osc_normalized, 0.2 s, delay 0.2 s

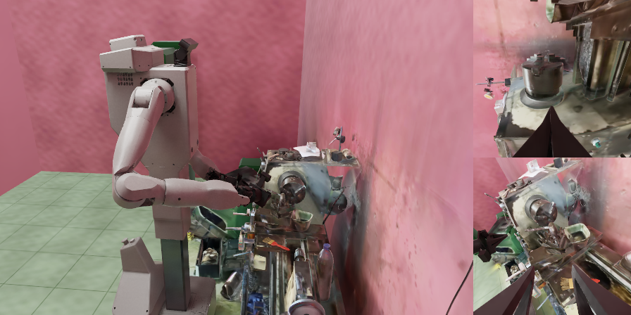R 500 -190 319, 40 85 -35, 82 -50 -28, 44. L 403 190 173, 97 2 -25, -25 0 -97, 0. Base. Head 0 33. Camera 551 -1645 1024, -12 93 -34, 99 12 0

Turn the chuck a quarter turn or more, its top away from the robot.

[0.000, 0.000, 0.000, 0.000, 0.000, 0.000, 0.00, 0.000, 0.000, 0.000, 0.000, 0.000, 0.000, 1.00, 0.060, -0.012, 0.000, 0.000, 0.000]
